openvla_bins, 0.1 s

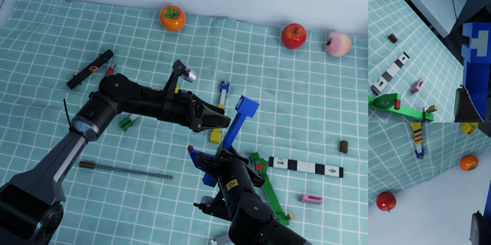R 83 59 818, -10 -50 86, -89 -34 -30, 13. L 74 -10 791, 94 19 28, 19 37 -91, 35. Camera 1022, 0 -42 -91

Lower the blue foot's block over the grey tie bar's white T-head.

128 128 128 128 128 128 0 133 129 130 128 129 128 93
